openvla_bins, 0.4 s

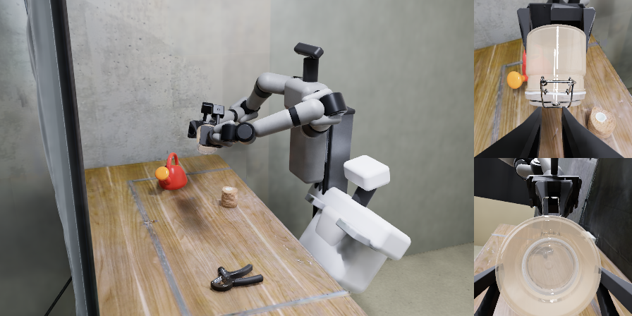R -116 -89 1849, 19 28 -94, -97 -11 -23, 79. L -96 -66 1736, -24 9 97, 96 12 23, 17. Camera 845, 0 -94 -34

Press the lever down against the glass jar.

128 128 128 128 128 128 109 130 123 123 89 124 118 23
